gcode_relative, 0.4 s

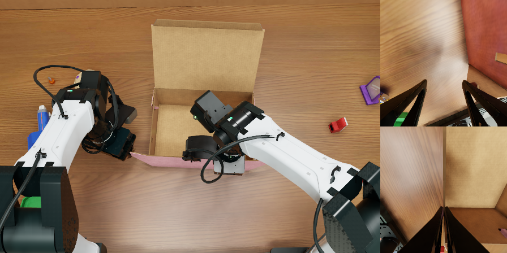R 238 -52 89, 0 0 -100, 100 -8 0, 2. L 279 210 67, -8 -16 -98, -40 -90 17, 61. Camera 23 42 902, 35 -1 -94, -3 -100 0

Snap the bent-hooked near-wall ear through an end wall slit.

T1 G91 G1 X0.0 Y0.0 Z0.0 A0.0 B0.0 C0.0 S0.0
T2 G91 G1 X0.2 Y0.4 Z0.1 A0.0 B0.0 C0.0 S62.2
